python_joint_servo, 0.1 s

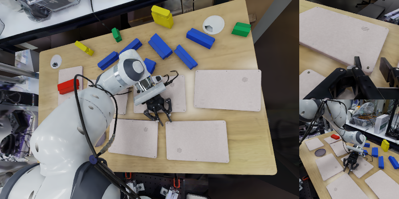R joints 5 50 -1 -91 -23 80 -21, 425 -82 30, -80 -45 -40, -51 86 7, 37. Camera 459 -199 700, 9 28 -95, 7 -96 -28
arm.servo_j([0.083, 0.872, -0.012, -1.597, -0.395, 1.392, -0.367])
arm.gripper.move(0.037)

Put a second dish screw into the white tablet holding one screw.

arm.servo_j([0.082, 0.860, -0.011, -1.609, -0.394, 1.394, -0.367])
